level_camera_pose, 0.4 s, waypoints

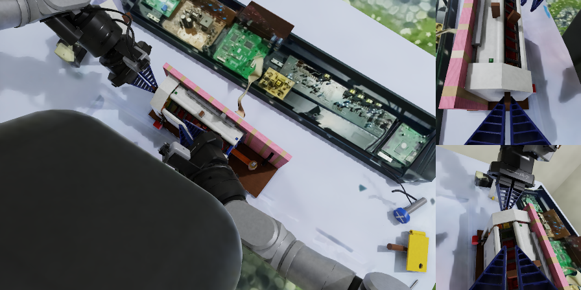R -78 817 195, -48 39 79, 65 -45 62, 14. L -156 870 298, 57 68 -45, -62 0 -79, 8. Camera 989, 0 98 18, 100 0 0
R480704299452539579565455562014 L461718324557568455438500421008

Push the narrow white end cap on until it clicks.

R480704299452539579565455561015 L463717323558568454438500421000
